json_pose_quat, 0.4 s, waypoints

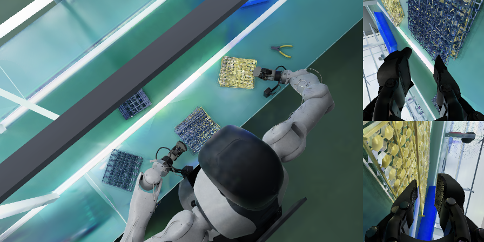R 305 -546 68, 79 56 -26, 21 16 96, 25. L 257 44 149, 9 -84 -54, -6 54 -84, 28. Camera 194 101 1394, 13 -11 -99, -66 -75 0
{"right": {"position": [0.305, -0.546, 0.068], "rotation": [0.281, 0.362, 0.707, 0.539], "gripper": 0.025}, "left": {"position": [0.257, 0.044, 0.149], "rotation": [0.027, -0.048, 0.876, -0.479], "gripper": 0.028}}

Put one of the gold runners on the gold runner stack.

{"right": {"position": [0.273, -0.568, 0.064], "rotation": [0.252, 0.382, 0.748, 0.481], "gripper": 0.026}, "left": {"gripper": 0.027}}
